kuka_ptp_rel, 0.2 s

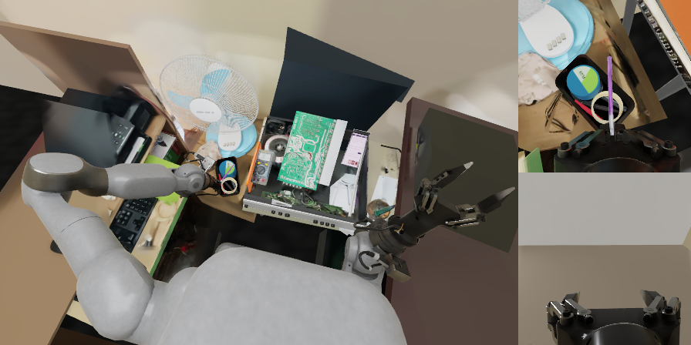R joints -76 81 37 139 8 27 23, 333 -345 620, 43 -33 84, -18 -94 -28, 88. L joints -16 -32 93 -103 -103 21 -26, 428 247 -51, 31 -13 -94, -37 -93 0, 5. Camera 100 -7 1028, 36 8 -93, 23 -97 0

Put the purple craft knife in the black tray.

R: GRIP(87.8)
L: PTP_REL {A1 3.17, A2 -3.05, A3 0.37, A4 4.63, A5 0.88, A6 -2.72, A7 1.80}
L: GRIP(0.0)
